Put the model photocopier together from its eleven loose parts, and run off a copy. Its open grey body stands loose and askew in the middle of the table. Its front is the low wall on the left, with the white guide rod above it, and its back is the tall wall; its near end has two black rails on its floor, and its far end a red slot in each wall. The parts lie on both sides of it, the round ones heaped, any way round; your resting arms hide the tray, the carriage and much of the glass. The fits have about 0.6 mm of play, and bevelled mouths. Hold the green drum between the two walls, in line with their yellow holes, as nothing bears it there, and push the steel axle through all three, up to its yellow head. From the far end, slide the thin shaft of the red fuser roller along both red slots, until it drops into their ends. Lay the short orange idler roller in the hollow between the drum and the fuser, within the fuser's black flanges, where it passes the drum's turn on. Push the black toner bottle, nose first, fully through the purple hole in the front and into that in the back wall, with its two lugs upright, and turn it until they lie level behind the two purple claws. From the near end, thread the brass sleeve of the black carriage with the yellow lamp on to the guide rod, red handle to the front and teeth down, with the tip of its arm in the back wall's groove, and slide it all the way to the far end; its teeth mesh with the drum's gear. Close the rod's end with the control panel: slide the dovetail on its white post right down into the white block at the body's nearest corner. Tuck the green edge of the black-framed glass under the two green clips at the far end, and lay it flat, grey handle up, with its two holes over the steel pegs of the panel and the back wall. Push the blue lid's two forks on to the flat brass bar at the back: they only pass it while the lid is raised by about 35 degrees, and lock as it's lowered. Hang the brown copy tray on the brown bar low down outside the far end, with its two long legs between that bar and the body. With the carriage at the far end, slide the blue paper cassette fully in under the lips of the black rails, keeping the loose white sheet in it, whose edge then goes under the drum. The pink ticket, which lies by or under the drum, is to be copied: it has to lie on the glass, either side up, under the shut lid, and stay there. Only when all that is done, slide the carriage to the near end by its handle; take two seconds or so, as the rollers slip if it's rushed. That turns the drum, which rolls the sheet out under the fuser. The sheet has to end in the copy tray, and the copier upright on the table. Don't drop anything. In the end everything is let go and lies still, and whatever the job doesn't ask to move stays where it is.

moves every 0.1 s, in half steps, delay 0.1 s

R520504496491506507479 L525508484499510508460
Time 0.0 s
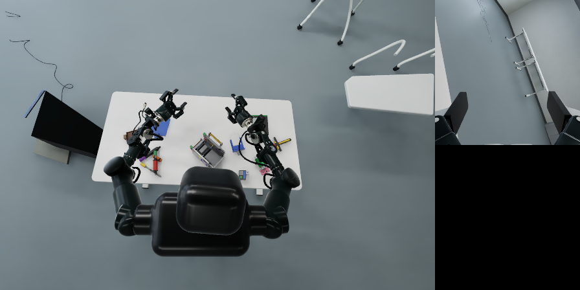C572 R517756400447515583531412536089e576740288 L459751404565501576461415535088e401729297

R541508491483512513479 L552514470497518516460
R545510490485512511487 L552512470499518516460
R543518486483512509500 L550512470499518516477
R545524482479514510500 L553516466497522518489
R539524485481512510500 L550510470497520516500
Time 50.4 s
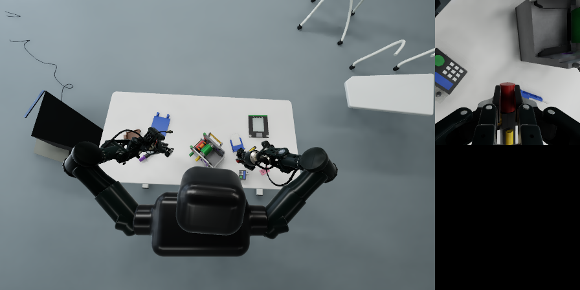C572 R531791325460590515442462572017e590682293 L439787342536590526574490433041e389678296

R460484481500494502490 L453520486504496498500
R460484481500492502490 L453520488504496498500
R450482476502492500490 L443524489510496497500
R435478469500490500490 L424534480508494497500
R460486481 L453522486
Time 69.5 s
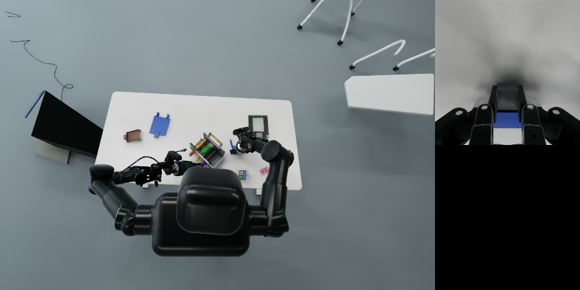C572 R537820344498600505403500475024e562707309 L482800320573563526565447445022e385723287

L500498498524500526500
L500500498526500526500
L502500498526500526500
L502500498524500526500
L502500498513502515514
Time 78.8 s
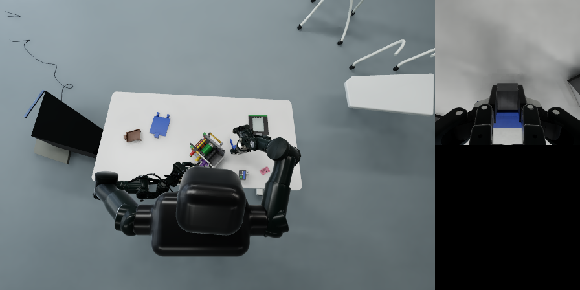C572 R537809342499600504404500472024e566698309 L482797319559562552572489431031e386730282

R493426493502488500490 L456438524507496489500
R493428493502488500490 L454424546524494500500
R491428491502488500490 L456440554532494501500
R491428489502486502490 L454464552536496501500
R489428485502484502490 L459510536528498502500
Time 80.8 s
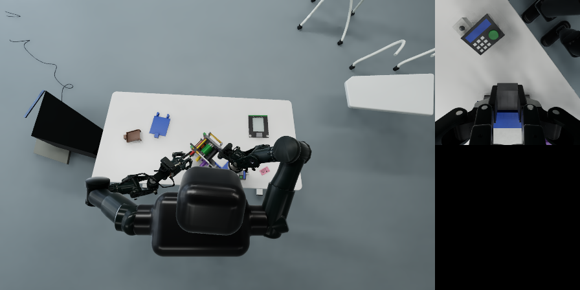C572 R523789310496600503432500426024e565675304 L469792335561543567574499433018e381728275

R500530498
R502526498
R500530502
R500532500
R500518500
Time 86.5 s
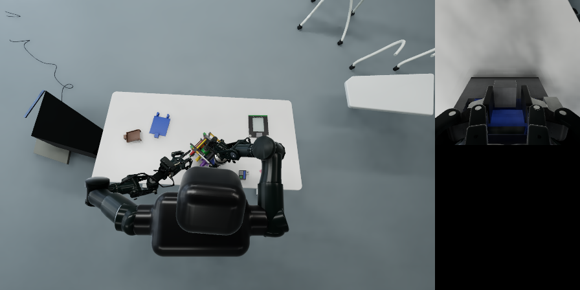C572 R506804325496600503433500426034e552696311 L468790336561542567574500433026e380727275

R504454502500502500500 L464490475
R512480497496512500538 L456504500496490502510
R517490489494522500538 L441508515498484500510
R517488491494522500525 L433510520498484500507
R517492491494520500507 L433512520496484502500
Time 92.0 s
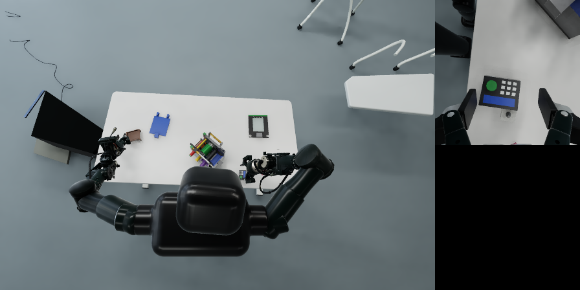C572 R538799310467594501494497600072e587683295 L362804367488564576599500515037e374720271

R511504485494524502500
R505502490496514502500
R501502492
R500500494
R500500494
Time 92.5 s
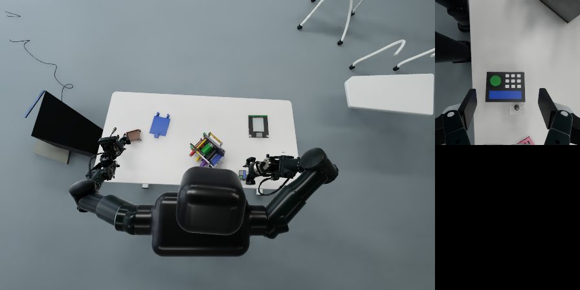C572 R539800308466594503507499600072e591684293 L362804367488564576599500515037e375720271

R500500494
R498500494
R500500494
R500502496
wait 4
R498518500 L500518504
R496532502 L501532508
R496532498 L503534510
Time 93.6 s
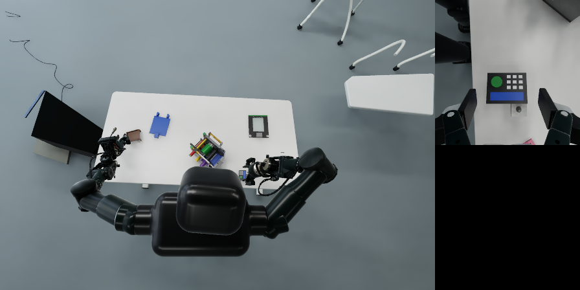C572 R539801308466594503507500600072e590685293 L362805367488564576599500516037e375721271

R496526498 L503526508
R496522500 L500522506
R496518500 L500518504
R496516500 L502516504
R498510500 L502508504
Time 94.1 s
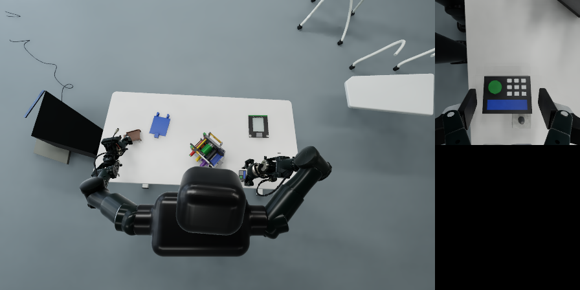C572 R539808308466594502507500600072e588691296 L362812369488565575599500516037e380727275

R498508500 L502508504
R496512502 L498512504
R496514502 L500516504
R498508500500500500460 L502508502500502500463
R498502500500500500460 L502502500500502500463
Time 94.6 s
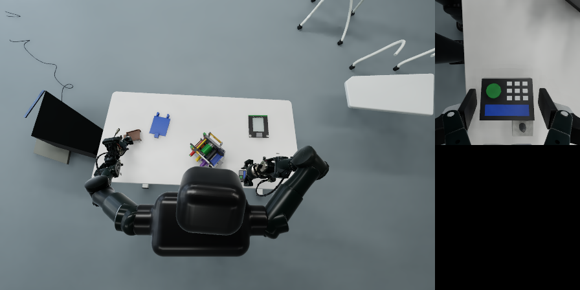C572 R538811308466594502507500600072e587693297 L362815370488565575599500516037e383730276

R498500502500500500460 L498500500500500502477
R498500502500500500460 L498500500500500502484
R500500500500500500460 L500500498500500500484
R500500500500500500460 L500500498500500500484
hold
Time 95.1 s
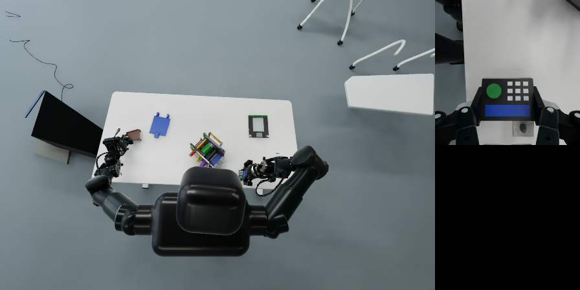C572 R538811308466594502507500600054e587693297 L363815370489564576599499515017e383730277

hold
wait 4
R498474500
R496450500500498500490
R472440506502484502490
R452444508502474502490
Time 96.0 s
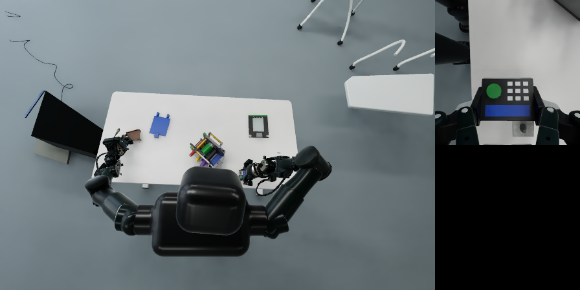C572 R537805307466594501505501600054e587689296 L362815370489564576599500515017e383730276

R437450509502466502490
R434454505502464500490
R434456507502464500490
R432456508502464500490
R433458510502462502490
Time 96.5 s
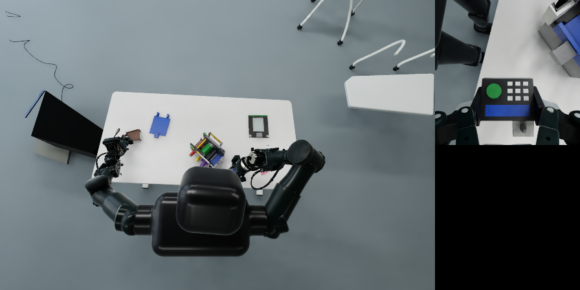C572 R522793308467594491476501597054e578681301 L362815370489564576599499515017e383730276

R432458508500462502490e449482516
R434462507502464500490
R434466505502466502490
R458480503502478500490
R464490505502480500490e449486508
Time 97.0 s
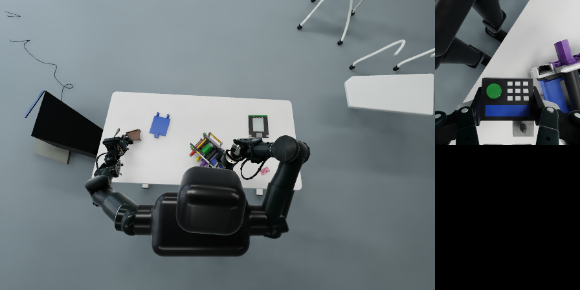C572 R506784309470593481447501585054e565678305 L362815370489564576599500515017e383730276

R460494503500476500490e439488509
R460494505502478500490
R478498502500488500490
R482500501500490500490
R480502502500488500490e462496501
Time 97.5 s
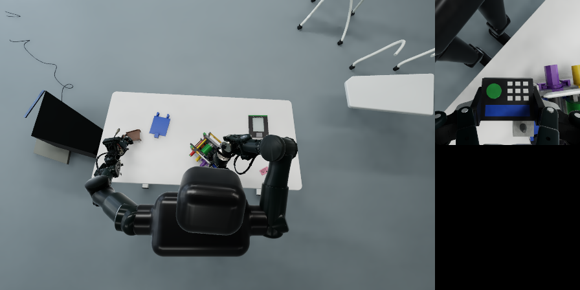C572 R498783310473593477435500576054e554677307 L362815370489564576599500515017e383730276

R478502500500488500490e458494499
R484504503502490498490
R486502501502492500490
R486502499500492500490
R486502499500490500490
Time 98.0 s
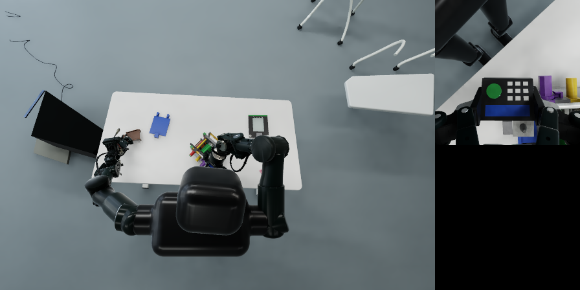C572 R494784310475593475429500570054e547677307 L362815370489564576599500515017e383730276

R486502501500492500490
R492502501
Re490496497
Re492494497
hold
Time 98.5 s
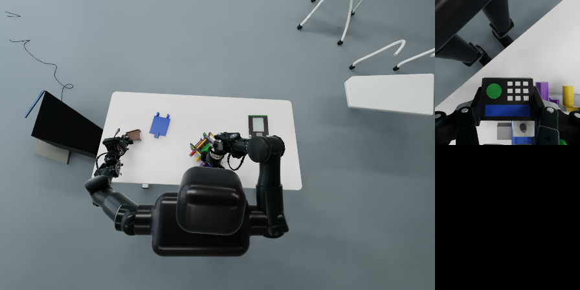C572 R492784310476593473426501567054e544678307 L362815370489564576599500515017e383730276

hold
hold
R500506502
R498514500
R500518498
R502520498
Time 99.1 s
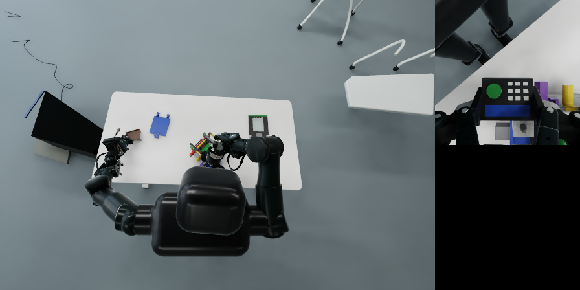C572 R491786310476594474426500567054e543679307 L362815370489564576599500515017e383730276

R502520500
R500520498
R500520498
R500518498
R500514500
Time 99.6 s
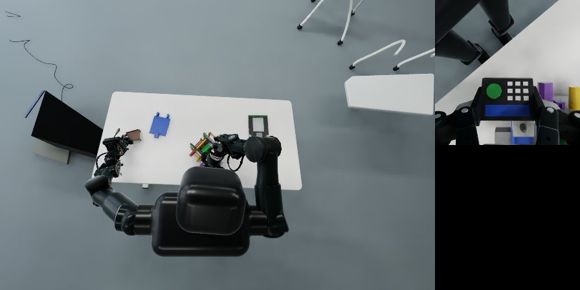C572 R492790310477594474426500567054e543682308 L362815370489564576599500515017e383730276

R500514500
R500516500
R500516498
R500510498
R500504500
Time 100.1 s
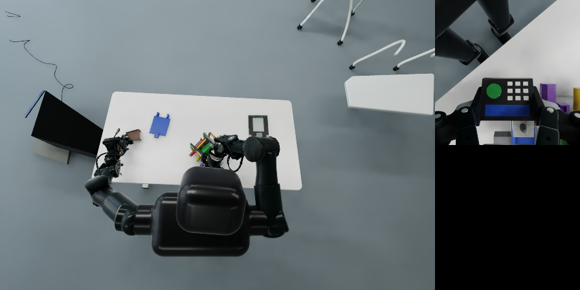C572 R492793310476593473426500567054e542684309 L362815370489564576599500515017e382730276

R500504500
R500504500
R500504500
R500504500
R500504500
R500504500
R500504500
R500504500
R500504500
R500504500
R500504500
R500504500500500500514 L502476502
R500504500500500500509 L506452502500502500490
R509478509500500500507 L533452505502510500490
R517452517 L557470505502518500490
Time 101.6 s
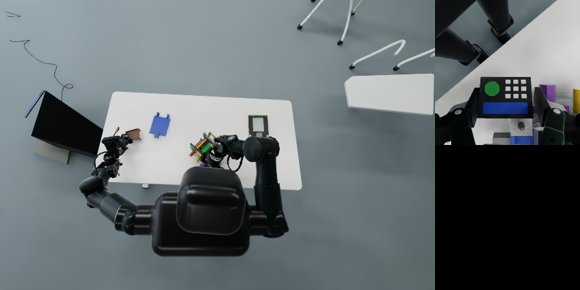C572 R492793310476593473426501567063e542684309 L364810370489565576599500514017e379726275

R511460515 L548486504500514500490
R518478519506494498493 L547490504500512500490
R530484522509486493493 L563490507500518500490
R537484531513486491495 L579492508502522498490
R522490518508492495500 L547492506502512500490
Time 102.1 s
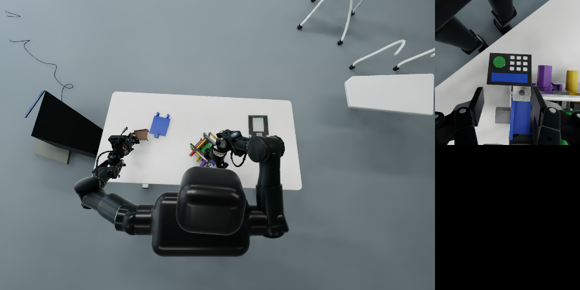C572 R497786316481595476422500562057e544678307 L378807370500565576600500500017e377722274

R524494518507490493500 L547492506502512500490
R536496525511486491500e485480491 L563490507502518500490
R541494531513484491500 L579490508502522498490
R526496518507490493500 L551492506500514498490
R526496520508490495500 L551494506500514498490
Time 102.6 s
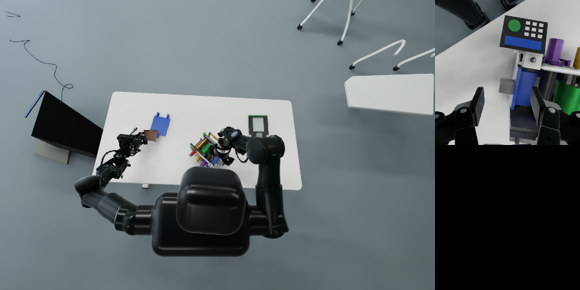C572 R505785322489598484416500554056e543674305 L392806371510565576599500487017e377722275

R539496529511484493500 L567492507500518500490
R545494534515484491500e493480489 L583492507502522498490
R526494520510492495500e489484491 L553492506502512498490
R528496520508490495500 L551492506500512498490
R541498531512486495500 L567492507500518500490
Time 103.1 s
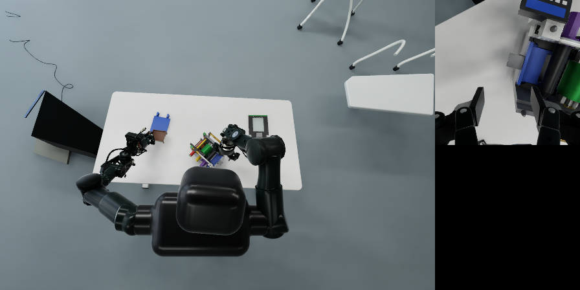C572 R513784328496600492410500544056e542671304 L405805371519565574597500475017e378722277

R549498536515484493500 L583490507502522498490
R530498520508492495500 L554494504502514498490
R530504522508492497500 L552494504500514498490
R547508536514486497500 L567492505500518500490
R557512537514486495500 L583488507502522498490
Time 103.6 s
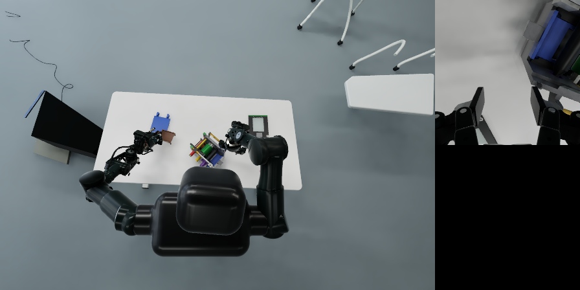C572 R523784337501600504405499532056e544669303 L419804372529565570592500461017e381723281

R534508521508494497500 L553492506502514498490
R532514521508494497500 L551494506500512500490
R545522534512488497500 L565494505500518500490
R555526538512488497500 L581490505502522498490
R553528536510490497500e541528513 L571492504502518498490
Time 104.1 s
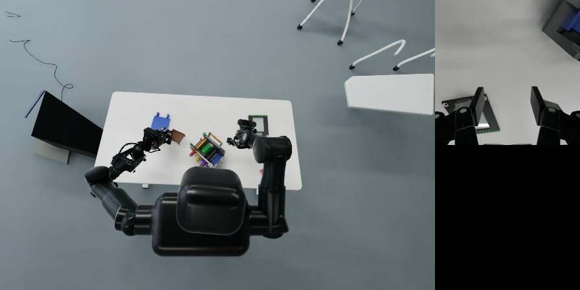C572 R534788346503599515402499521056e549672305 L435803373540565565586500448017e384723285

R553530536510490497500e545532512 L565492505500516498490
R551532536510492499500 L563492505500516500490e522494528
R553532536508494499500 L561490505502516500490
R555532538508494499500 L561488505502518498490
R555532536508492499500 L559490505500516498490
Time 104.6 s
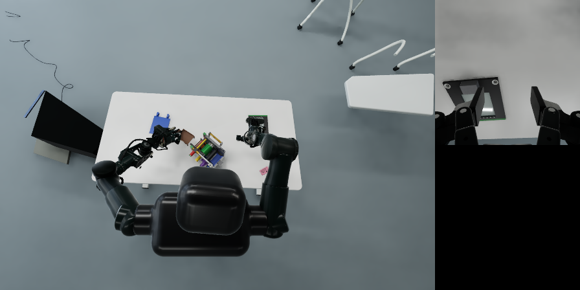C572 R547795356502597525401500511056e556679307 L450802373548565559578499437017e389724291

R555532534508494499500 L534494503500508500490
R555532536506496500500 L516496501
R551530534506496498500 L504498500
R534520519 L506498500
R527518514502498500500 L506498500
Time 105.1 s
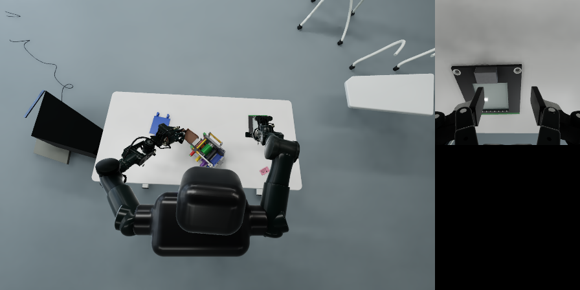C572 R560802366502595531400500505056e561689309 L455802374551565557575499434017e392724293

R528516518 L506498500
R529516514502498500500 L504496500
R521514512 L502498500
R519512508
R517510507
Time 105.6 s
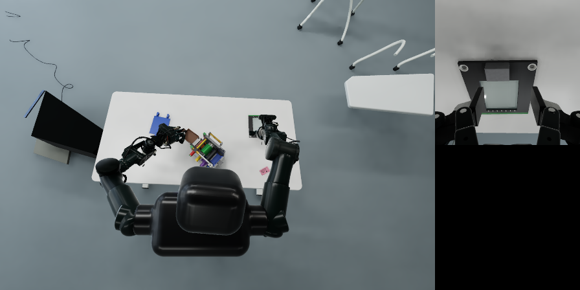C572 R565805370500594533400499503056e563694309 L456801373552564556574499433017e392724293

R512508505500498498500
R513508507
R511508507502498500500
R510508505
R508506501
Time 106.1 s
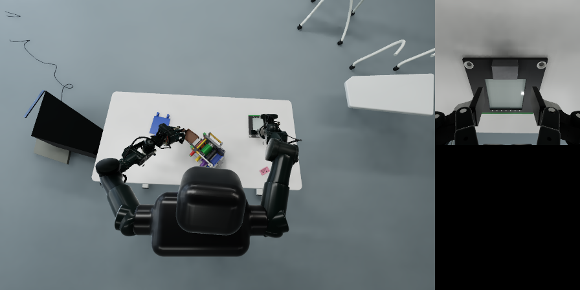C572 R568807372500594534400500501056e564698309 L455801373552564556574499433017e392724293

R506502500
hold
hold
L510496495
L519494488502502500490
L521496484502502502490
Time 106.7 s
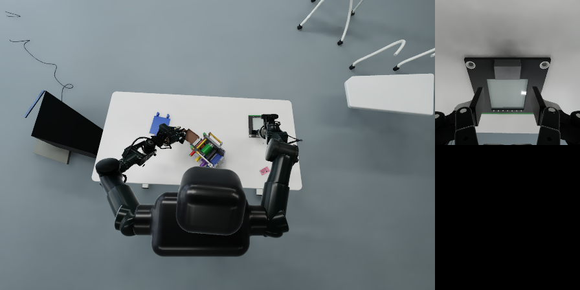C572 R569807372500594534400500501056e564698309 L457801373552564557574500433017e392724293

L515500485502498504490
L509506487502498504490
L507510489502498504490
L503514494504496504490
L507516491504496504490
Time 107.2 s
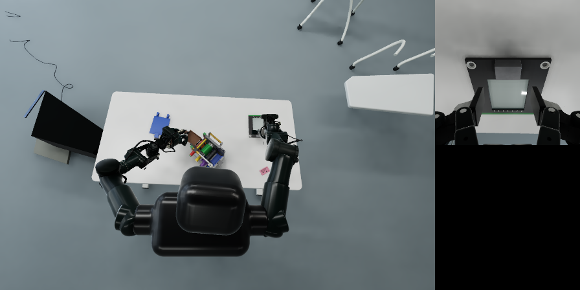C572 R569807372501594534400500501056e564698309 L459801371548564560575505434017e392725293

L505520492504496506490
L505522494504496506490
L502520498
L500520496
L500516496
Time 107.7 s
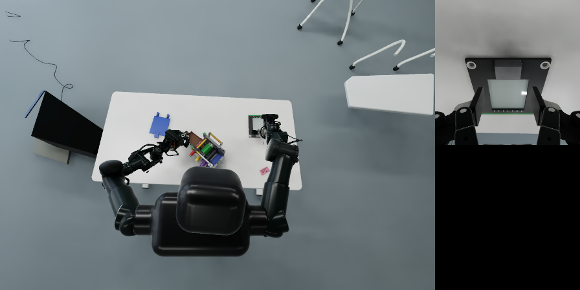C572 R569807372501594534400500501056e564698309 L460805371545563564577510437018e394727292

L498518496
L498520498
L498516498
L498510496
L498506496
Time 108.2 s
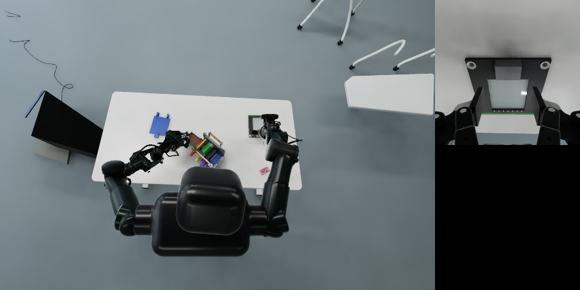C572 R569807372501594534400500501056e564699309 L460808371545563563577510437018e395729292

L498504498
L500504498
L500504496
L498504498
L498504498
L500504498
L500504498
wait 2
R498522502 L500502498500500500514
R498544506 L500502498500500500512
R494548504 L489484483500500500509
R494542504 L478458472
R494532504 L450468478498492500515
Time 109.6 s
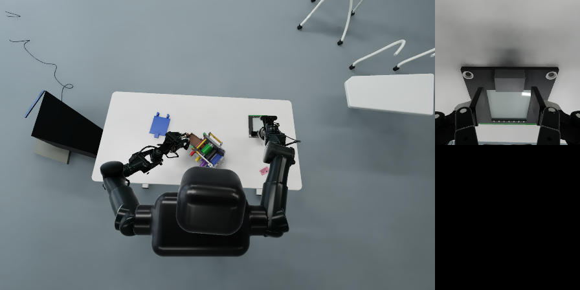C572 R569814373501594534400501501056e563706309 L458807367544564563577510436029e393728291

R494526502 L433480493496484500515
R496514502500500502460 L426492504494478498509
R496504500500500502460 L427498510492478499500
R496500502500500500460 L435500511494480500500
R496500502500500500464 L435498513494480500500
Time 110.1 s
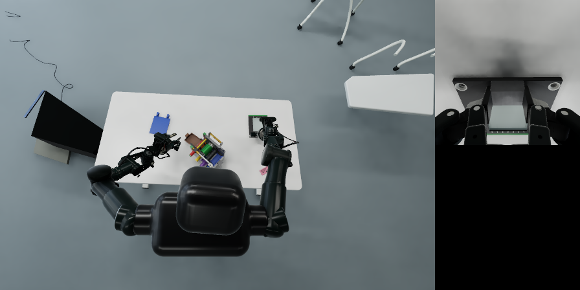C572 R569818374500594534400500501037e562712308 L442805366534568565585506448043e385723286

R498498502500500500464 L431502512492478501500
R498498500500500500464 L433500514494480500500
L433500512492482499500
L433500512492480499500
L437496513494482500500
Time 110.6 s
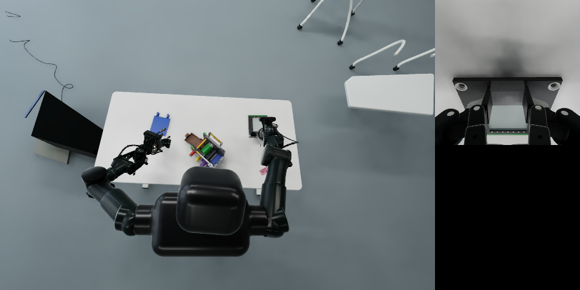C572 R569818374501594534400500501037e562712308 L425807367523574563593502464043e382721284

L465496509496490500500
L471494510496492500500
L471494510496490498500
Re510502497 L467492513498490500500
Re510502497 L475494510500494500500
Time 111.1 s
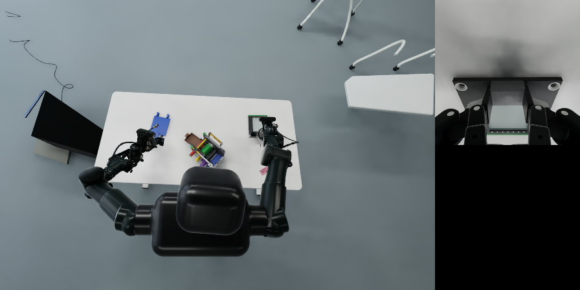C572 R568818374501594534400500501037e562712308 L415808368516578561596501473043e381719283

L481492512500494500500
L483492509
L485492509500496498500
L485494509500494498500
L485492511500494500500
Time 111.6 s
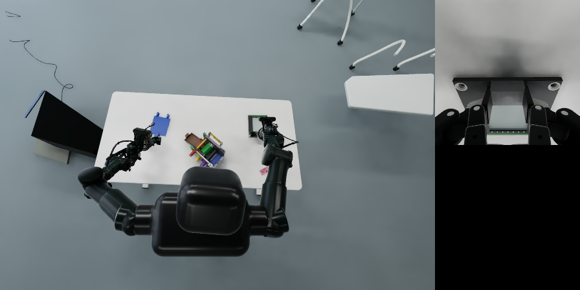C572 R568818374500594534400500501037e563712308 L411809368514579559597500477043e380719283

L489492509
L495492508
L499492508
L501492508
L501492508
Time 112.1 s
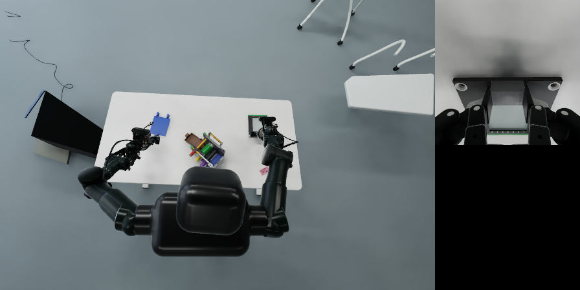C572 R568818374500594534400500501037e563712308 L409809369512580559598500480043e380719283

L501492508
L500494506
L500496504
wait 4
R498474500
R496446498
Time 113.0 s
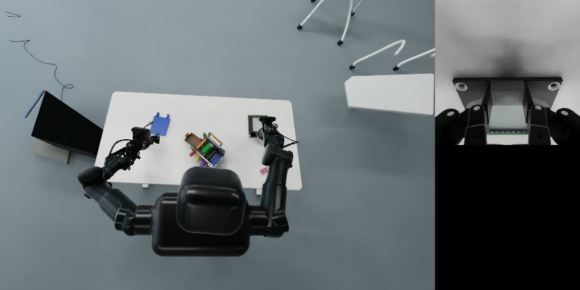C572 R568818373501594533400500501037e563710308 L409808370512579560598500480043e380719283

R471426486502490500490
R449424470500480500490
R434424455498474502490
R432422453500474500490
R428424450498474500490
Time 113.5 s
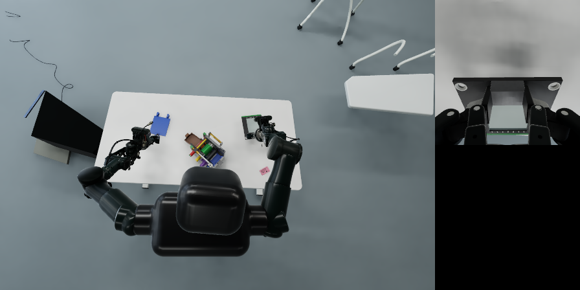C572 R558802365496595532401500487037e564689308 L409808370512579560598500480043e380719283

R426424450498474500490
R428424450500474500490e496424472
R426424450500472500490e497428468
R425428448498472500490
R425430446498472498490
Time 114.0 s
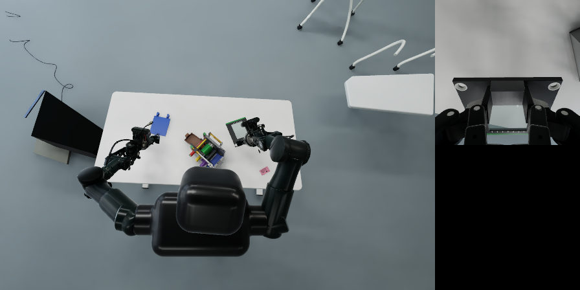C572 R539784351489596527407500464037e561669302 L409808370512579560598500480043e380719283

R432446451500474498490
R440460459500478498490
R449470462498480498490
R447480460498480500490
R442488457498478500490
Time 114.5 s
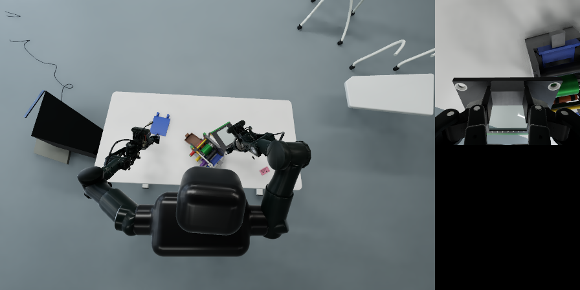C572 R524773339485596523416500445037e556659296 L409808370512579560598500480043e380719283

R442492453500478498490
R466494473500486498490
R470496474498488498490e492498499
R466496473500486498490e492500501
R463498469498486500490
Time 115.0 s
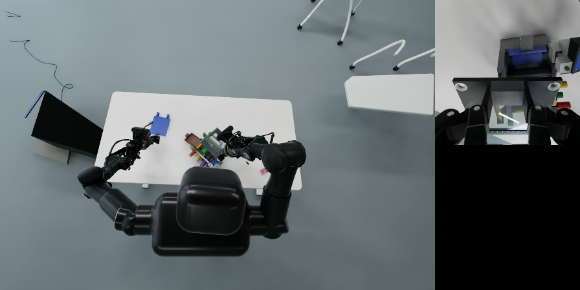C572 R513771331483596520425500434037e552657295 L409808370512579560598500480043e380719283

R472498476498488498490
R485498487500494500490
R489508491500496500490
R491514493
R491516491500496500490
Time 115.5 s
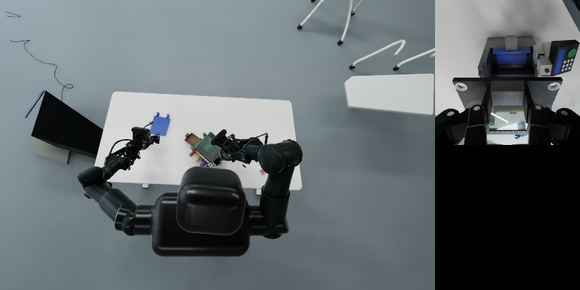C572 R507771327482597518430500428037e549657295 L409808370512579560598500480043e380719283

R491514493e505514512
R493514491e507516513
R493514491498498500490
R493514491
R494510495498498500490
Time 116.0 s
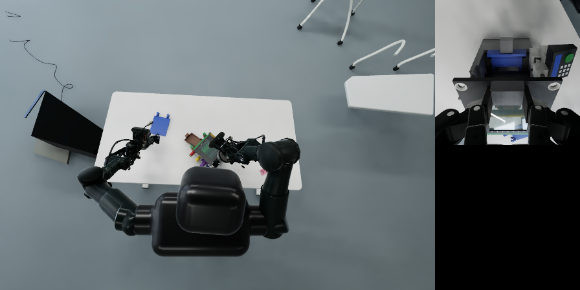C572 R506774325482597518431501427037e549660297 L409808370512579560598500480043e380719283

R498504496
hold
hold
hold
R498510502
R498520506500498502490
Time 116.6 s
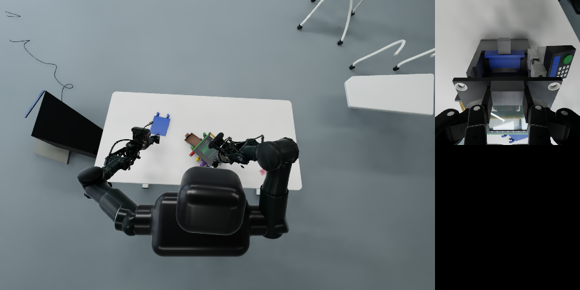C572 R505776325482597517432500427037e549661298 L409808370512579560598500480043e380719283

R499526508
R499526508
R495520508e511528517
R493516509e515526517
R491510509
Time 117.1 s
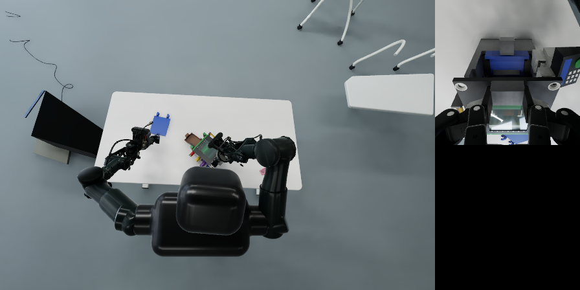C572 R504781327481597517433500426037e549666301 L409808370512579560598500480043e380719283

R493506509498502502490
R491504509
R491504507
R490506505504500502507
R490506505508500505500e515516509
